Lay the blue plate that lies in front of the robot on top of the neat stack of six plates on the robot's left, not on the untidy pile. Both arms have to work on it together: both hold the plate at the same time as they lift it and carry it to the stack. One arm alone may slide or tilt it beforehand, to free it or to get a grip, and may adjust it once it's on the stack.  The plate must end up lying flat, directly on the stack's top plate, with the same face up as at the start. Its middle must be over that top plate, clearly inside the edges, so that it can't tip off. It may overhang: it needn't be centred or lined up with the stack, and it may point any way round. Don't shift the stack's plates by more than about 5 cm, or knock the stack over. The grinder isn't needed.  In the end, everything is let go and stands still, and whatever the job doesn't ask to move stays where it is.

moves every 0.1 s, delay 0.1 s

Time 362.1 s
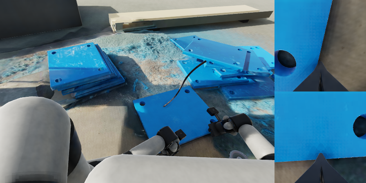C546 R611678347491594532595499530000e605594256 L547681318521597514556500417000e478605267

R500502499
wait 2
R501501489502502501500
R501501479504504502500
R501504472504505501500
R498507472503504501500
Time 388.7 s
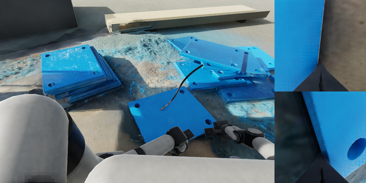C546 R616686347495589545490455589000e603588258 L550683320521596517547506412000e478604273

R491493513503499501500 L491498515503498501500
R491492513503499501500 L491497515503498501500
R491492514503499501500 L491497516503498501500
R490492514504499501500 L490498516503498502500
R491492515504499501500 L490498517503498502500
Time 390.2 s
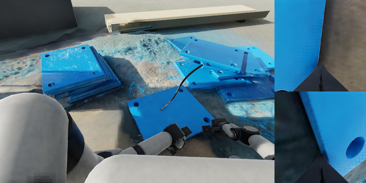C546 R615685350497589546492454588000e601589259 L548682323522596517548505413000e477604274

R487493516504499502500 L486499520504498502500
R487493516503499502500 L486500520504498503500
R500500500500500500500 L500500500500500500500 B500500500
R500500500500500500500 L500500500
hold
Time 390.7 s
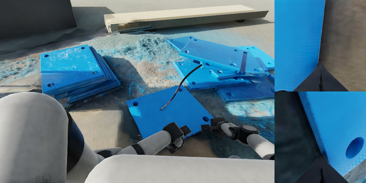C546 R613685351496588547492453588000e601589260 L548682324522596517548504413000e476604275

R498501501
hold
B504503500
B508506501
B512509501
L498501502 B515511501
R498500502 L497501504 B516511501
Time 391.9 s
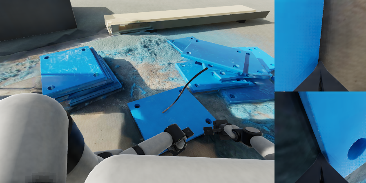C546 R620682348498590544491456590000e606584259 L554678320526596513548499412000e480600274

R487496514504499502500 L487501517505498504500 B519514503
R488495513504499502500 L486501519505498504500e498499504 B517513503
R487494513504499503500 L487501518505498504500 B517514503
R487495512503499503500 L486502517504498504500 B517514503
R488495511503499503500 L487502516504498504500 B517512503
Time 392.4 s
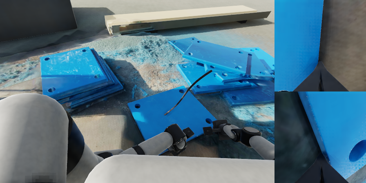C546 R616683352498590544490456589000e603585262 L551679322525596514548500412000e478601275

R490495510503499502500 L486502516504498504500e498499504 B516512503
R489494511503499502500e498502502 L487502515504498503500 B516512503
R488494513504499502500e497502504 L487502515504498504500 B516512503
R490495512503499502500 L486502516504498504500 B517512503
R492496509502499502500 L488502513504498503500 B517512504
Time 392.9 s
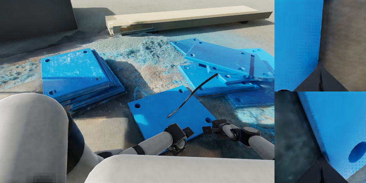C546 R614682349498589545492455589000e600584259 L550677321525596514547500412000e476600274

R495498506 L489502511503499503500 B517513505
R495498505 L489503511503499503500 B517513504
R495498506e499502501 L489503510503499503500 B517513505
R495498505 L488503511503499503500 B518513505
R495499504 L489503510503499503500 B518512505
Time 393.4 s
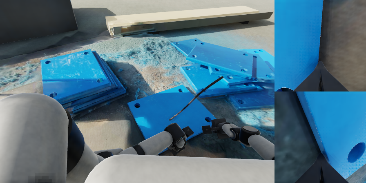C545 R612684352497589545491455589000e600587261 L548680323525596515549501413000e475602274

R495499504 L489503509502498503500 B518512504
R496499506 L490503508502498503500 B519512506
R497500504 L490503508502499503500 B518510507
R497500503 L490503508502499503500 B522512505
R496498504 L489503508502499503500 B518510504
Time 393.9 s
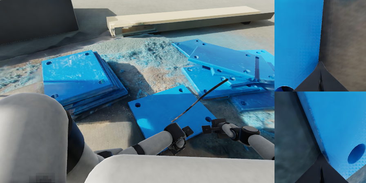C546 R615683353497589545491455589000e603586262 L551678324525596515548501412000e478601276

R497498504 L490503508502499503500 B516510504
R496498505 L489504509502499503500 B514510504
R498499504 L491503509502499503500 B515511505
R499499503 L492502508502499502500 B517512505
R499499503 L492502507502499502500 B518513505
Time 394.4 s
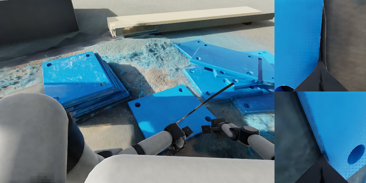C546 R613683353496589546492454589000e601586262 L549679325524596515548502412000e476601277

L493502506 B519514505
L494502505 B518513505
L494502505 B521514504
L494502505 B521513504
L494502505 B515510503
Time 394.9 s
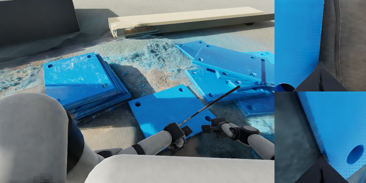C546 R616683355495589546490454588000e606587263 L552680326524596516550503413000e481602275

R500500502 L495502504 B509506503
L495502505 B505504504
L496502504
L496502504
L496502503
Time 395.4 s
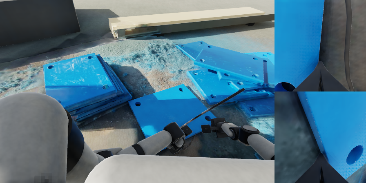C546 R615685352496589546492454588000e603589260 L551682323523596516548503412000e478604275

L496502503
L496502503
L496502503 B499498506
L496502503 B495495509
L496503503 B491492512
L496503502 B488490515
R502501499 L498502501 B485489519
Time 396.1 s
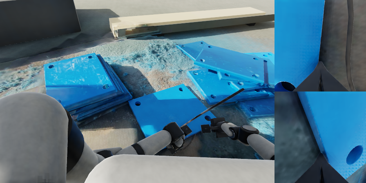C546 R615683352496588547492453588000e603587260 L550680324523596517548504412000e478602275

R504502497 L500502499 B484488521
R504503496 L502502496 B485488519
R501503497 L502503495 B485488516
R500503498 L504502494 B485488514
R500504497 L506501494 B485488513
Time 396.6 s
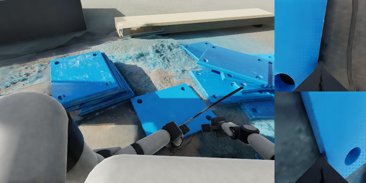C546 R612687349496588547491453588000e601591257 L545684322521596519550506414000e476606271

R500504497 L507500495 B485488512
R501504497 L505501495 B485488512
R503504497 L504501497 B485488512
R503504497 L504501497 B485488511
R502503497 L503500498 B485488511
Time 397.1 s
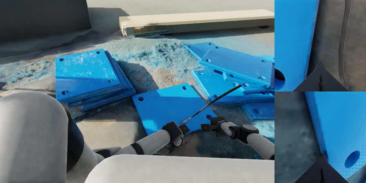C546 R614681355495588547491453588000e603586262 L548679327521596519550506414000e478600276

R503503497 L502501498 B485488511
R503503498 L501501499 B485488511
R502502499 B485488511
R502502498 B485488511
R501502499 B485488511
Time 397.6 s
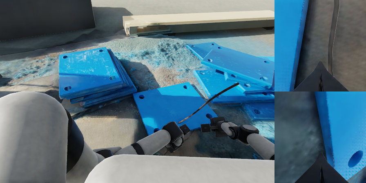C545 R614680354495588547490453588000e604585262 L548678326521596519550506414000e479599275

B485488511
B485488511
B485488511
B485488511
B485488511
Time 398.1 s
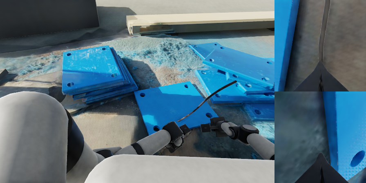C546 R612680351495588547492453588000e601585259 L546678324521596518549506413000e476599274

B485488511
B485488511
B485488511
B485488511
B485488511
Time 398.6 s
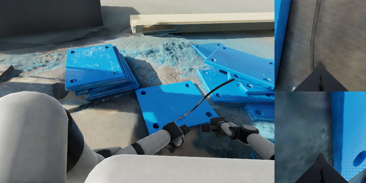C546 R613681355495588547490453588000e603586262 L547679326521596518550506414000e478600275

B485488511
B485488511
B485488511
B484488511
B488491508
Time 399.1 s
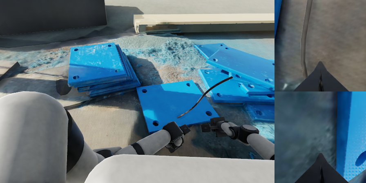C546 R616683350495588547491453588000e604587258 L550680322521596518549506413000e479602272

B492494505
B496497502
hold
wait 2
R501495504505503500514 L498498508504501503500
R503489508509506499510 L496495515508503507500
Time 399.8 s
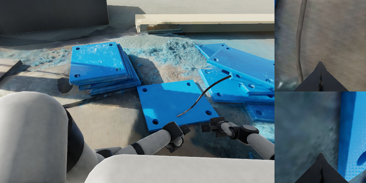C546 R613684352496588548493452588000e601589259 L547682325521596518548506413000e476603276

R501487509512507500519 L495492521510504509500
R505488507511507500510 L495489526511503509500
R504488507511507500517 L494489526512503509500
R503486509512507500512 L495490524511503509500
R502491509511506500517 L491497519512504510500
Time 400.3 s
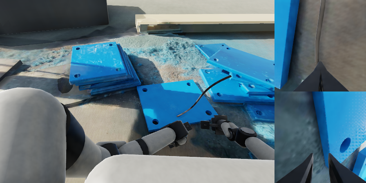C546 R614678357504577563501437578026e601591254 L545678333511595531541524412000e479601279

R502497507509506501511 L488502517514504512500
R501499507509506501517 L487506512515505512500
R501501506509506500512 L488506512514505511500
R501502503505503500507 L495503507509503506500
R501501504504503500512 L496502507508503505500e505506492
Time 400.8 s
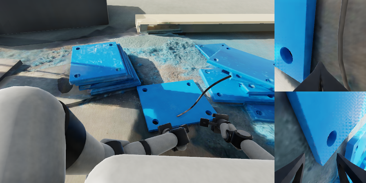C546 R616675360510567573508426567049e598594253 L539680339496587550527549417000e482599280

R503499506506503499511 L496501508510504506500e505507491
R501500506506503500507 L495506504507503506500
R500500503503502500500 L496505503504501503500
R501496505504502500511 L498500507506501503500
R503496506505503499511 L497500508507502504500
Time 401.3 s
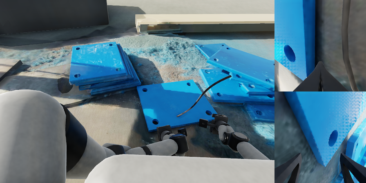C546 R616677361514563577511422562061e595597254 L536681341491580559518560422000e484601278

R501498506505503499507 L495502507507502505500e506507491
R501500505504503500500 L494503507507502505500e505508489
R501498505504502500500 L498506501504501502500
R502497504 L501504500
R501497503 L500500503
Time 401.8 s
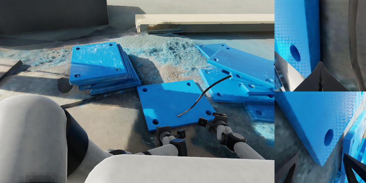C546 R617676362517558580513419557069e593598255 L535682343488574566511567427000e486602275

R501498502 L500498504
R501498502 L500498504
L500499504
L500500503
hold
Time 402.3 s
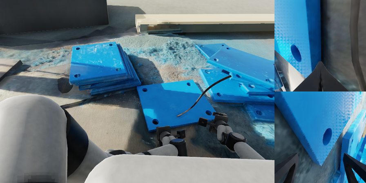C546 R617676362517558580513418556069e593598255 L535682344488573567512568428000e486602275

hold
hold
L499504501
L498507502499499500500
L497509502499498501500
L500505502
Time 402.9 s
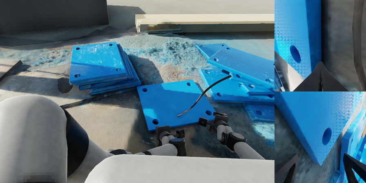C546 R617676362517558580513418556069e593598255 L534683344487573567512568428000e487602275

L502504502e506504494
L501505503e505505493
L500509499
L500507499
L501504500
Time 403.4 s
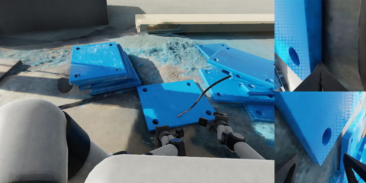C546 R617676363517557580513418556069e593598255 L534685346487572568512569429000e490603274

L501503500
L500502500
L499502499
L499502499
L500502499
L500502499
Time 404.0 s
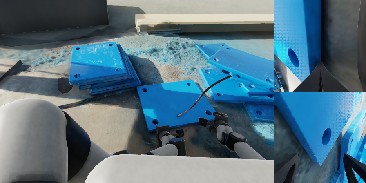C546 R617676363517557580513418556069e593598255 L534685346487573568513569429000e490602274

L500502499
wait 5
L499502501
L498503502
L499504501
L499503500
L500501501500500500514
L499501501500500500509
L499502500500500499508
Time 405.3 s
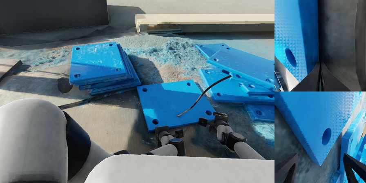C546 R617676363517557580513418556069e593598255 L534686346487573567512568428003e490602274

L501502500500500499505
L500502500500500500505
L501501501500500500505
L499502500500500500510
L499502500500500500510
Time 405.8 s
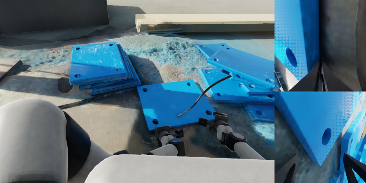C546 R617676363517557580513418556069e593598255 L534686346487573567512568428004e490602274

L500502500500500499510
L500502500500500499510
L500502500500500500510
L500502500500500500510
L500502500500500500510
L499502500500500500510
L499502500500500500510
L499502500500500500510
L500502500500500500510
L500502500500500500510
L499502500500500500510
L499502500500500500510
L499502500500500500510
L500502500500500499510
L500502500500500499510
L500502500500500500510
L500502499500500500513
L500501499500500500513
L499500499500500500516
L500499499500500500516
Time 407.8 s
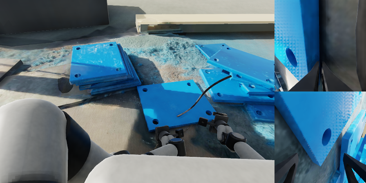C546 R617676363517557580513418556069e593598255 L534686346487573567513568428006e490603274

L500501498500500500516
L499501498500500500514e499506491
L499500498500500500517e499507490
L499500499500500500515
L499502499499500500511
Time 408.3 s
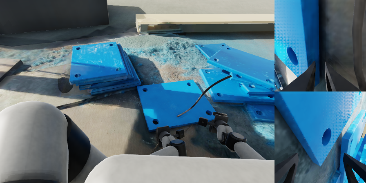C546 R617676363517557580513418556069e593598255 L534685345487573567513569428015e490604271

L499502499500500500510
L499502499500500500510
L499502499500500500510
L498502500500500500510
L499502500500500500510
L498502500500500501510
L499501500500500500510
L499502500500500500510
L499502500500500500510
L499502500500500500510
L499502500500500500510
L499501500500500500510
L499501500500500500515
L499502500500500500515
L499502499500500501514
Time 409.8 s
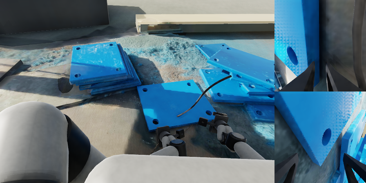C546 R617676363517557580513418556069e593598255 L534685345487573567513568428017e489604271

L499502500500500500513
L498503500500500501513
L499502500500500500513
L498503499500500500513
L499502500500500500513
L498503500500500500513
L498502500500500500513
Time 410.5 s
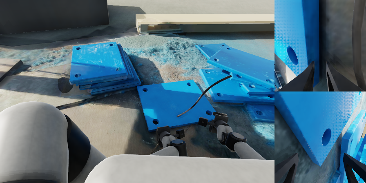C546 R617676363517557580513418556069e593598255 L534684345487573567513568428019e490604271

L499502500500500500513
L498503500500500500513
L498502500500500500512
L499502500500500500512
L498502500500500500512
L498502500500500500512
L498503500500500500512
L498503500500500501512
L499502500500500500517
L498503500500500500517
L498503500500500500517
L498503500500500500517
L498503500500500500516
L498503500500500500516
L498503500500500500516
L498503500500500500516
L498502500500500500516
L498503500500500500516
L498503500500500500516
L498503500500500500516
L498503500500500500516
L498503501500500500516
L498503500500500500516
L498503500500500500516
L498503500500500500516
L498503500500500500516
L498502500500500500516
L498502500500500500516
L498502499500500500518
L499502499500500501518
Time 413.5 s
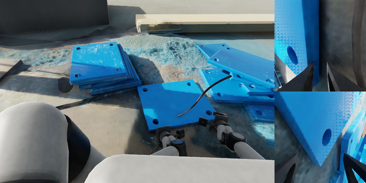C546 R617676363517557580513418556069e593598255 L535684345487573567513568428020e489604271

L498502499500500501519
L498502499500500501518
L498502500500501500517
L498502500500501500517
L498503500499500500517
